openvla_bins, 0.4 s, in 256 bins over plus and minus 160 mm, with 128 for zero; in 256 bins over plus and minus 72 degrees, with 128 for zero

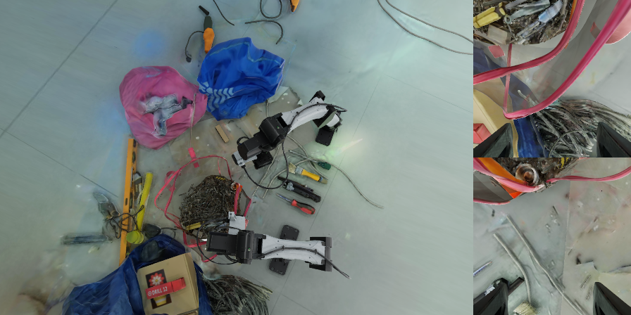R 66 11 1111, -20 40 89, -46 -84 28, 62. L -25 307 998, -22 29 93, 98 11 19, 62. Camera 1281, 0 -29 -96

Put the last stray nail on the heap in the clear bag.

128 129 127 128 128 128 161 128 128 128 128 128 128 162
